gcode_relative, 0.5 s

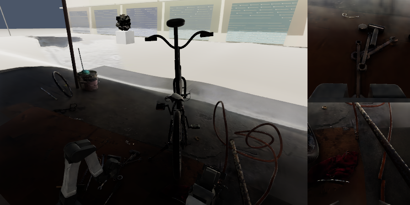R 329 -314 294, 72 -3 -70, -3 -100 1, 73. L 360 304 32, 78 30 -55, 35 -94 -1, 6. Camera -185 -366 1010, 75 49 -45, 55 -84 0

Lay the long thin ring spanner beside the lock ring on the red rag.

T2 G91 G1 X-1.9 Y-0.2 Z7.1 A-0.3 B3.0 C-0.1 S0.0
